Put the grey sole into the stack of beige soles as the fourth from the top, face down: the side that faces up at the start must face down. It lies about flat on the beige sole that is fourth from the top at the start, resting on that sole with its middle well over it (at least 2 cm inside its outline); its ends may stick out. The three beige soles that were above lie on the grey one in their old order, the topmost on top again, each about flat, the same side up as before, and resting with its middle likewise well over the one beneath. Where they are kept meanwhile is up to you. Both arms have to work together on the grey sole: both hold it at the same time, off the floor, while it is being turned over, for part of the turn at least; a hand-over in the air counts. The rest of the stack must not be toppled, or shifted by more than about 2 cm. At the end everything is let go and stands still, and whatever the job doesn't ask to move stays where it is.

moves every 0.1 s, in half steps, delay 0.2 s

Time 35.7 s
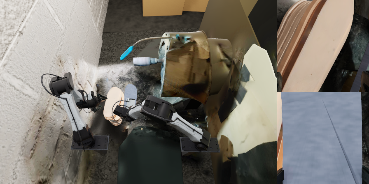C561 R475769361495583556599512491078 L427769379563567539556426537093

R533540478499504472490
R533540478499504474490
R535542478499502474490
R539540478497502474490
R539534480497502474490
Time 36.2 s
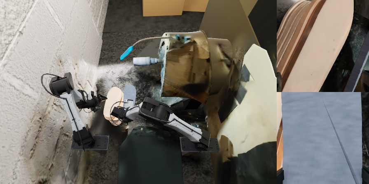C561 R472772361498581558599509491078 L427769379563567539556426536093

R541528480497504476490
R541526482497504476490
R543526480495504478490
R543528480495502478490
R541526480495502480490
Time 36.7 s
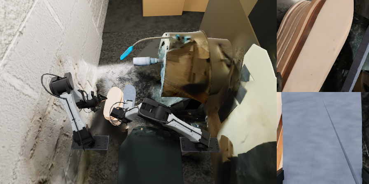C561 R472773361499581559599508491078 L427769379563567539556426536093

R535520484495502482490
R528512489497502486490
R516502495498502492490
R506498500
hold
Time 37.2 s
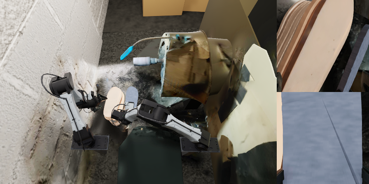C561 R477776358507582557599499490078 L427769379563567539556426536093

R496496502
R496496502
R496496502
R496496502
R498498502
R498496502
R498498502
R498498500
R498498500
R496498500 L498528506504500502500
R498498502 L495554512506500502500
L496556508
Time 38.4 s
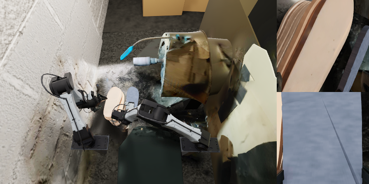C561 R478776358508582557599498490078 L427769379563567539556426536093

L506564496502502496494
L514556489504504492494
L514554493506504490500
L523540487509506482494
L531522483511508477494
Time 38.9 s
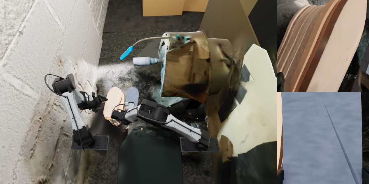C561 R477776358507582557599498490078 L427780381564566540556425534088

L527510485511508479500
L523510483509506482494
L519512483509504482494
L519516481507504482500
L519516479503504484500
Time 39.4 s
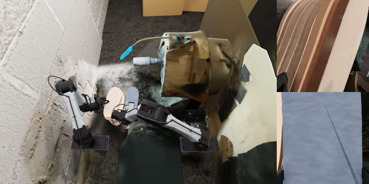C561 R477776358507582557599498490078 L430783380570558541551418528077

L519514479503504486500
L519512479501504486500
L517512479499502488500
L515510479500502490500
L511508481500502492500
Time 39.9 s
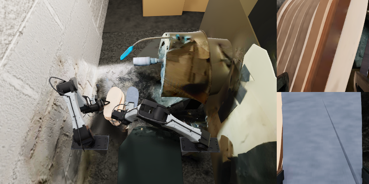C561 R477776358507582557599498490078 L432785379574553541547415525077

L511506483500500492500
L511508481498500492500
L511508481498500492500
L509508482496500494500
L505504488
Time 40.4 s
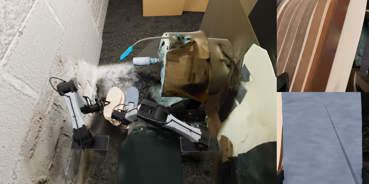C561 R477776358507582557599498490078 L433785378575552541546414524077

L502500496
hold
hold
hold
hold
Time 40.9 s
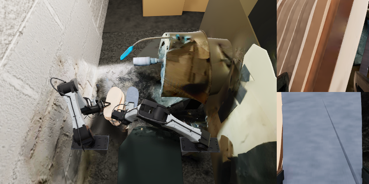C561 R477776358507582557599498490078 L433785377576551541544414525077

L498504498500500500476
L496508496500500500476
L498488494498500498479
L498468498496498500490
L500448504494498502484
L497434514492496506487
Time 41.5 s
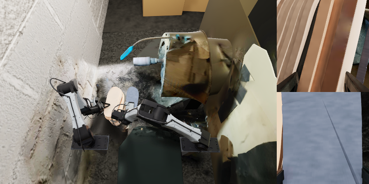C561 R477776358507582557599498490078 L434784376578547542541412523051

L503426516490496506485
L509426514486496507488
L517424511482498503472
L516426509478496501475
L506432534484496501477
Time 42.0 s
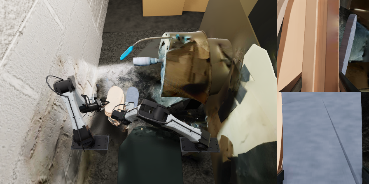C561 R477776358507582557599498490078 L435770377577548541541413526036

L497432564494498500477
L492438578502500500478
L490436589
L492432588
L494432584504500498490
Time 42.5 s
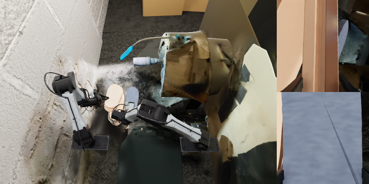C561 R477776358507582557599498490078 L435762385576552539540415534035

R484500501498490496490 L494428588510500500490
R468500501498480494490 L492426590516502501490
R452502502496472492490 L490422597520502503490
R452504504498476494490 L494426586522504503490
R440514503496472492490 L499436562518504503490
